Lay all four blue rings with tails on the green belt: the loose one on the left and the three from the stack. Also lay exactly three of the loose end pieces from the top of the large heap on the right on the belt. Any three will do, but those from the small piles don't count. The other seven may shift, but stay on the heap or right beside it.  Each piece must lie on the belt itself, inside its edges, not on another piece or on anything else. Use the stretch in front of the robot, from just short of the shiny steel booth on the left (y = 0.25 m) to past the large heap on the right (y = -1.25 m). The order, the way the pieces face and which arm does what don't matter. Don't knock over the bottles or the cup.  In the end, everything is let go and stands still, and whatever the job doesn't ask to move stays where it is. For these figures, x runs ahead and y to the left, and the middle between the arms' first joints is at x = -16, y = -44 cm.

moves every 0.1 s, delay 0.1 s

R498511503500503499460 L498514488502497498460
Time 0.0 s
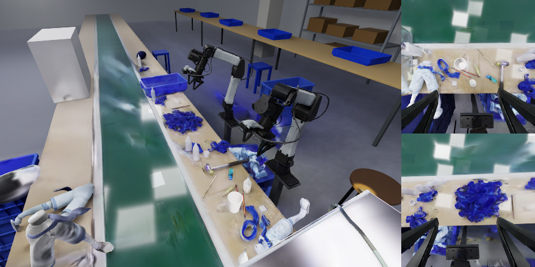C535 R486638592456588482464501593098 L554636426455587479458501591098

R496522505501506497460 L496528477504493496460
R495535508501510496481 L493544465506490493463
R494539511501514497500 L492552458507487491481
R495543513501517497500 L493556455508486491491
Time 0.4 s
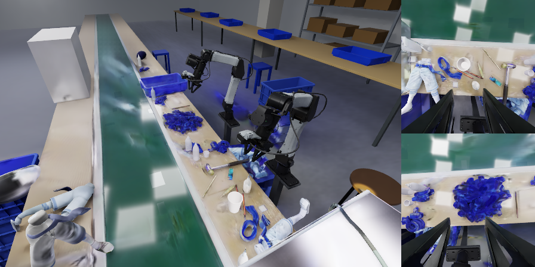C535 R484650592461591485468502595058 L551648416462590480451499587041

R494542515501518497500 L495556454508484491500
R494543517501519496500 L496556454508484491500
R493543518501520496500 L495555453507483491500
R493543517502519496500 L495556453507483491500
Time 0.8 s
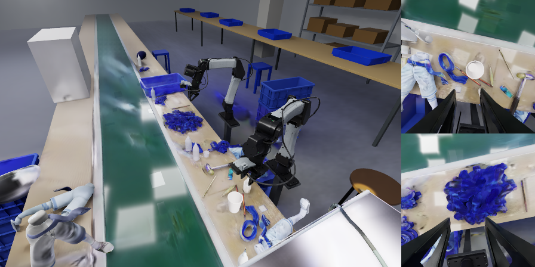C535 R482666596464593492484502599058 L547668401475595484439497579040

R493544516502519495500 L495555452507483491500
R494540515502517495500 L494546452505484492500
R494535514501516496500 L491536452502485494500
R494526512501513498500 L492524460500487496500
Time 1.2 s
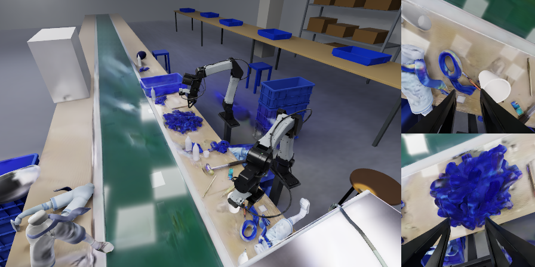C535 R480680599469595499498500600058 L546689388489599492427498569040

R495520510501511498500 L493517467499489498500
R497511508501508499500 L496506477498492500500
R497505506501506500500 L497498484497495501500
R497501505501505501500 L498494488497496501500
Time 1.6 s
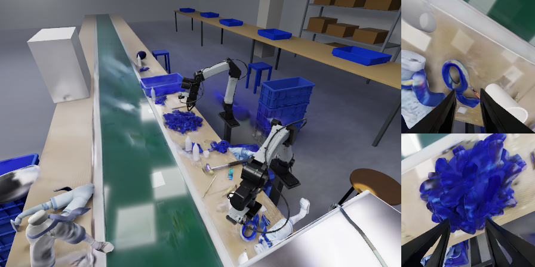C535 R480685601472596501504500600058 L545695382493600493423499563040

R497500504501504501500 L497494489497497501500
R497500504501503501500 L498495490497497501500
R497500504501503501500 L498496491498497501500
R497500503 L499497492
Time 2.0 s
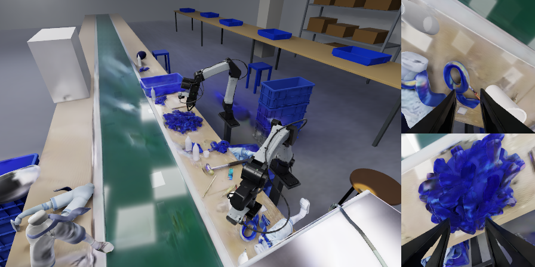C535 R479685601471596502506499600058 L544694381492599492422499562040

R498500502 L500498495
L501499498
hold
hold
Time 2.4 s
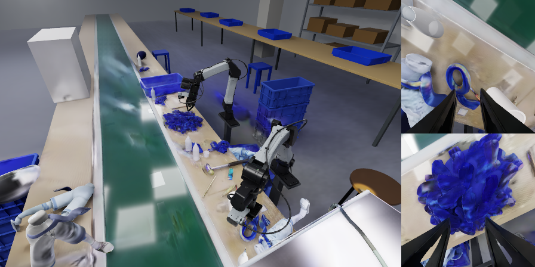C535 R479686602471596503508499600058 L544693379492599490421499561040

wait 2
R499514502 L502515500
R499528503 L503529499
R504540504500500498500 L506541503
R507543503500500497500 L510548508504501497500
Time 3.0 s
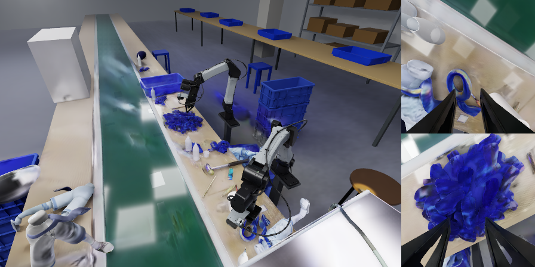C535 R477692603468595504509499600058 L543698377489599487420499560040

R506535501 L509542509504501497500
R507528500500499497500 L508534509503502497500
R505519499 L506524509503502498500
R504513499 L506519508502502498500
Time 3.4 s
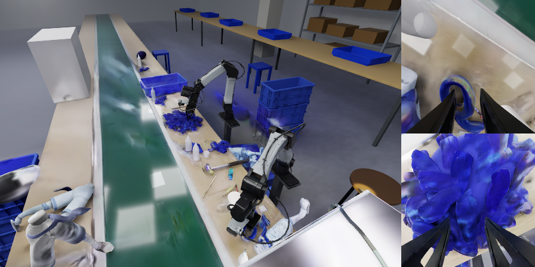C535 R478702603470595504510499600058 L544708377490599488420499560040

R504508499 L506515508502502498500
R504506499 L506513508502502498500
R504505499 L505511508503502498500
R503504499 L505510508502502498500
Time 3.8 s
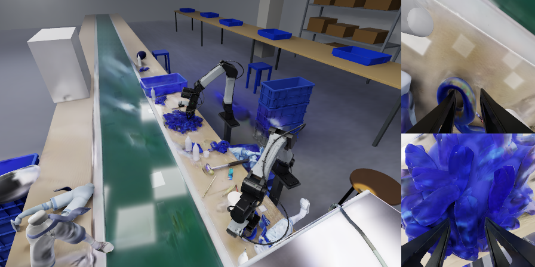C535 R478704603470595504510499600058 L545710377490599488420499560040

R503503499 L505510508502502498500
R503503499 L505508508502502498500
R503503499 L504506506
R503502499 L502503503
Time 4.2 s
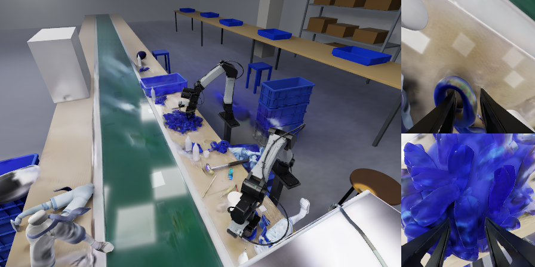C535 R478704603470595504510499600058 L546712379491599490420499561040

R502501499 L501501502
hold
hold
hold
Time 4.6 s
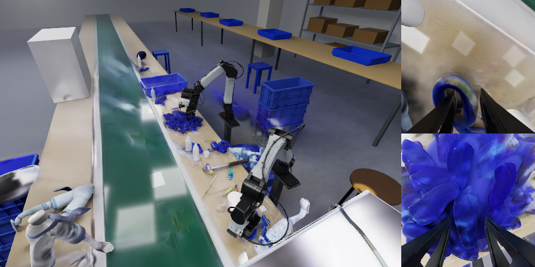C535 R479704603471596504510499600058 L546712379492599490421500561040

R500500499500499500460 L500500500500500500460
R500500499500499500460 L500500500500500500460
R500500499499499500463 L500500500500500500478
R500500499499499500466 L499499501500499500478
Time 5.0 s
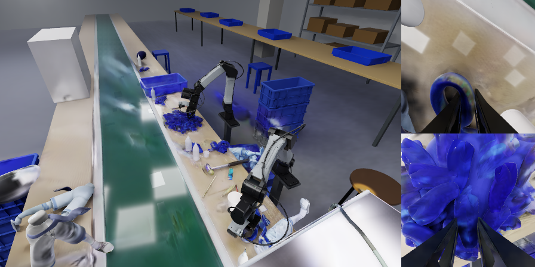C535 R479705603471596504509499600034 L546712379492599490421500562022

R500500499499500500466 L499499501500499500478
R500500500500500500466
hold
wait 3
R499491500 L500489500
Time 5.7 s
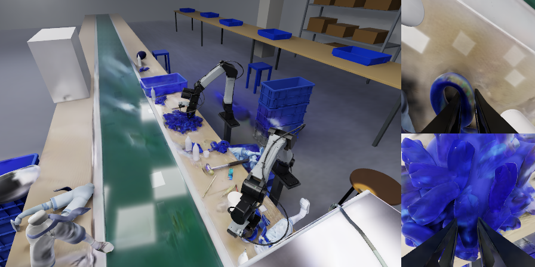C535 R479705603471596504509499600034 L546712379492599490421500561022

R498483500 L500478500
R494469498 L494478501
R486455496500499504490 L486478499497500503490
R465459481499495508490 L474478501494505504490
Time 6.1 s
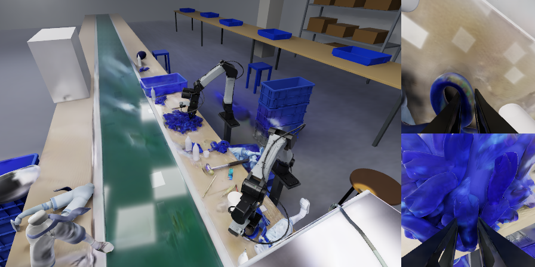C535 R482701604478597505509497600034 L548712381495600494420500560022

R452469467499491509490 L464478507494511504490
R450484457499489505490 L456476507492525504490
R453495454499488502490 L454475503490536504490
R452495454499489502490 L455477501489545503490
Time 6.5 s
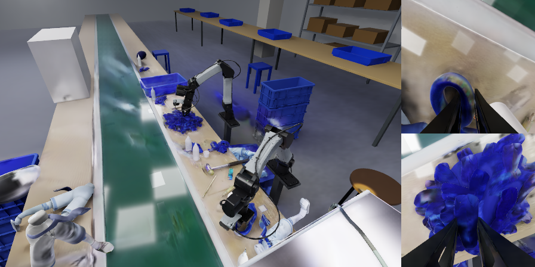C535 R467697593473596501498498600034 L537708385491599490432501574022

R451493453499489503490 L456482502489549502490
R451493453499488504490 L455487503489552501490
R452494453499487503490 L455491504489553501490
R453494452499487503490 L453494504489554501490
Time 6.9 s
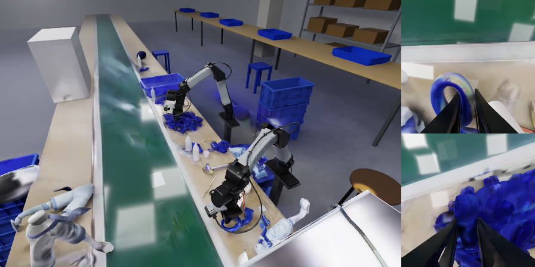C535 R452698579473596498487499599034 L525704386485598487473509596022

R453495451499487503490 L452493504489554501490
R454495450499486503490 L450493505489554502490
R454495450499486503490 L450494507490555502490
R454498450499486503490 L451494509491555502490
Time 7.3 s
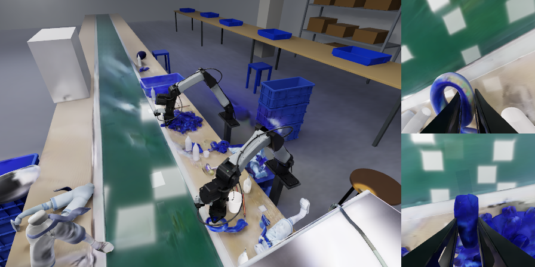C535 R438699565473596494474499597034 L512704387478597486523519595022

R455501450499486503490 L451495510491555502490
R462509458499488503490 L453496511491555502490
R470517465498490503490 L454498511491556503490
R481519475499493503490 L460501510492551503490
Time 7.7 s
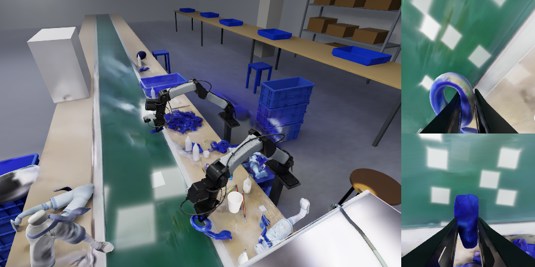C535 R424704553474596491463499593034 L499704389473596491566525570022

R487519481499496502490 L466503509493546503490
R492514485499497502490 L471508508495532503490
R493510486498498503490 L472512508497521504490
R494506488498498503490 L477513508499512503490
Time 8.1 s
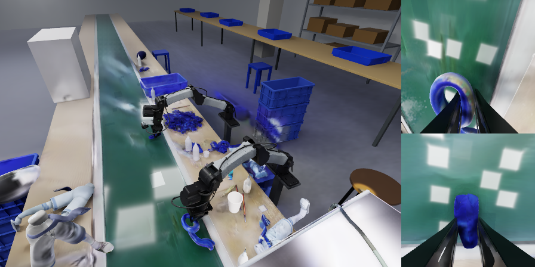C535 R421712551473596490462499592034 L492708389471596495586528543022

R498508490 L480512507501508503490
R502511491 L484507506501506504490
R503513492 L487504505501505504490
R504512492 L488499505501505504490
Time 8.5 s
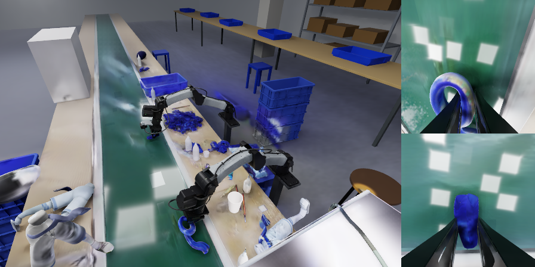C535 R419712550471595489461499592034 L489713389471595495587529540022

R504510492 L490500507501504503490
R504508492 L490499506501504503490
R503506492 L491499506501504503490
R503505492 L491499507501504503490
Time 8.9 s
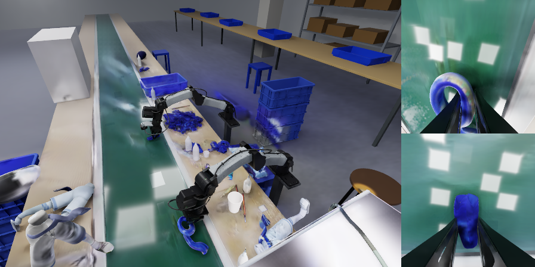C535 R420713550472595489461499592034 L489713389471595495587529540022

R503505492 L491499507501504503490
R503504493 L492499506501503502490
R501502495 L494499505501503502490
R501502497 L497500503
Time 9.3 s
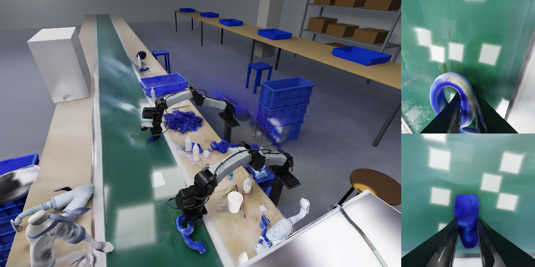C535 R421714549472595489460499592034 L487713390469595496588531537022

hold
hold
hold
hold
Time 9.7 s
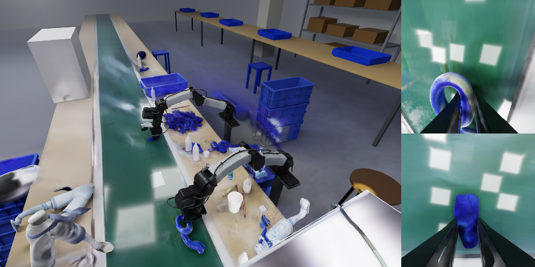C535 R420714548472595489460499592034 L486713391467594496588532536022

hold
L502501501
L502501501
L502501501
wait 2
L501498501
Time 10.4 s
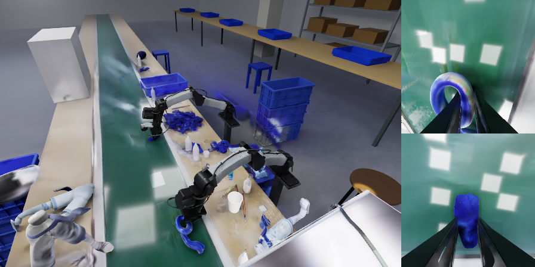C535 R420714548472595489460499592034 L486713391468595497588531535022

L501498501
L501498500
L501498500
L500498500
L500498500
R500501500500500500524 L499497500501498500518
R500501500500500500524 L499497500501499500518
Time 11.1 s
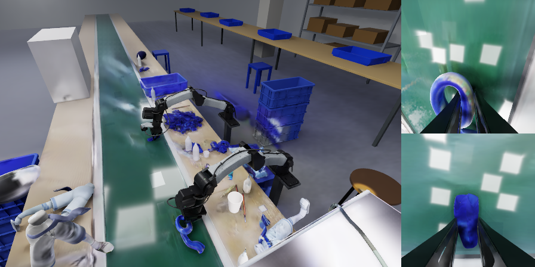C535 R420714548472595489460499592037 L487713391468595498588530536024

R500500500500500500520 L498497498499499501515
R498494501 L495496492496500502500
R498494502 L498497493496500501500
R498494501 L500498495497500499500
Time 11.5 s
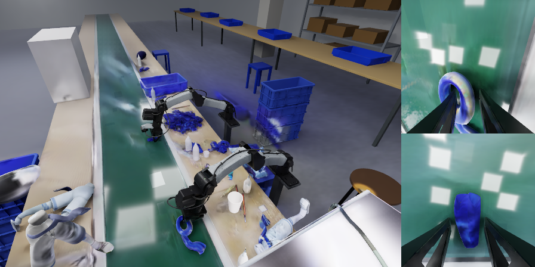C535 R421716548473596489460499592057 L486713392468595500588530538039

R499486502 L501483495496500500500
R500478502 L502469496496500501500
R500467502499500502500 L507456504
R498456501498500505500 L508440508
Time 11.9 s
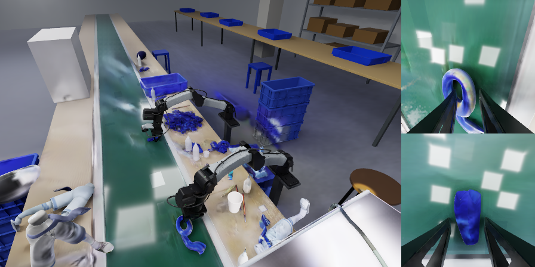C535 R423715549476597490460499592057 L488710393470595500588528538039

R498448502498500506500 L512438527499490504500
R502439504498500506500 L514443545501479507500
R507430507497498507500 L523463565505472506500
R512425510497496508500 L528483573508468504500
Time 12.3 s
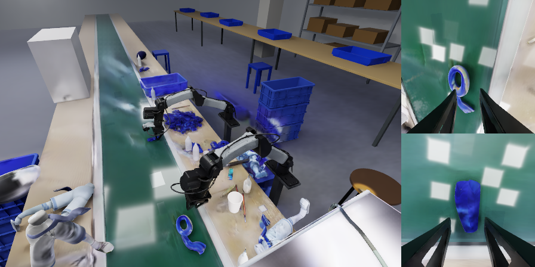C535 R426710550479597491459500591057 L492693404464593495580534549039

R524436517497493507500 L533498572509466501500
R530454522498491506500 L535503569510464501500
R537470526499490503500 L534500566508463502500
R538477529499490502500 L533496565508462503500
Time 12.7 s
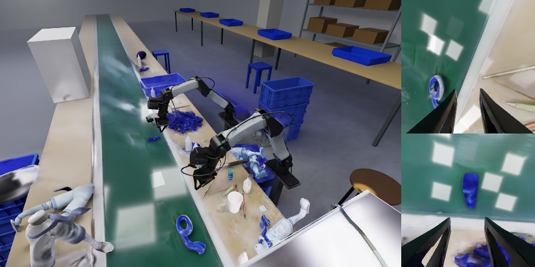C535 R436698553476596487451500587057 L501693430464593493561529573039

R537478531499490503500 L532495563507462504500
R537475531499490504500 L532497562507461505500
R537474529498490504500 L533498561507461505500
R536475528498490504500 L533499560507460505500
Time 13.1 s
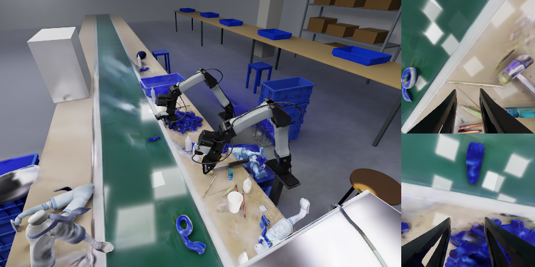C535 R450697562480597485442500581057 L510692454464593490535524591039

R536478528498490504500 L532499558506459505500
R537480527498490504500 L533500557506459505500
R537481527498490504500 L533500556506459505500
R537481526498489504500 L533500555505458506500
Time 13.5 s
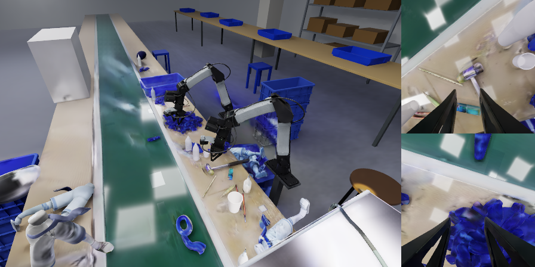C535 R463695570482597482434501575057 L520692478466593485504517598039

R537482526498489505500 L531499555505458507500
R537484526498489505500 L526497556505458509500
R535486524498490504500 L520497558506458510500
R533487522499490504500 L520499559506458510500
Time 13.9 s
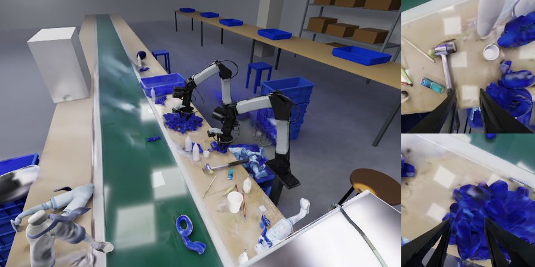C535 R475692578482596479426501568057 L531692500470593480470511595039

R530489520499492503500 L519500555505460509500
R528490518499493502500 L517500551505463509500
R522491515499494502500 L511501539504469509500
R518492512499495502500 L508502529503475508500
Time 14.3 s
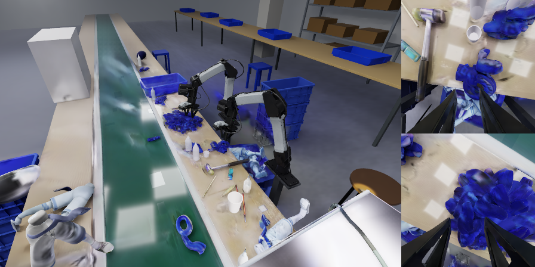C535 R483691583484596478421501562057 L539691520474594476441504581039

R512493508499497502500 L503501513501483506500
R508493506 L500501504499490505500
R506494504 L498501498497494503500
R506494505 L498502497496497502500
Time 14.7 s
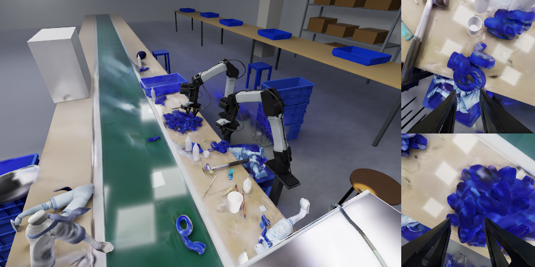C535 R485691584484596477419500559057 L540691524474593476430499571039

R506494505 L498503497496499502500
R506494505 L498503497496500502500
R504495503 L499502497497501501500
R502498501 L500502498
